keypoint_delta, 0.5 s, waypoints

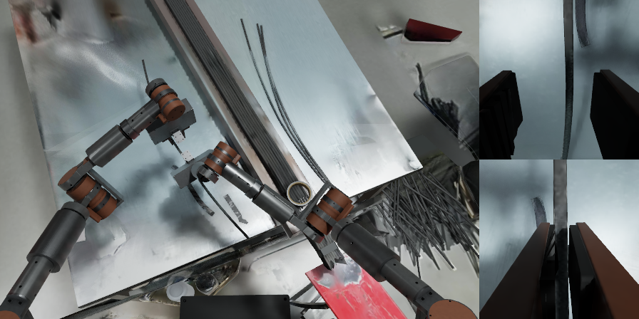R -169 1156 444, -29 86 42, 83 0 56, 6. L -211 1099 520, 1 100 0, -84 1 -54, 34. Camera 1315, -1 93 37, 100 1 0

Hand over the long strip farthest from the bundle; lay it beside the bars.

R499500500505501503498501498 L505564481503500499493501499
